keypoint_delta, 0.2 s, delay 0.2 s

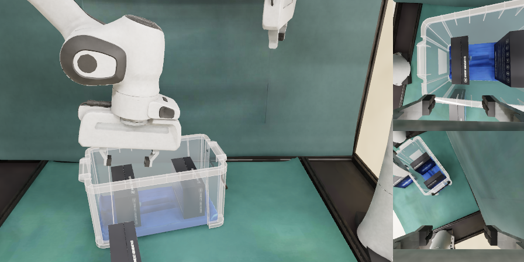R 188 153 834, 1 100 0, 37 -1 93, 78. L -142 367 643, -17 98 -3, 96 17 23, 69. Camera 563, 0 42 91, 100 0 0

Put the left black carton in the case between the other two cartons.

R500500500500500500500500500 L491498418526495505516509497
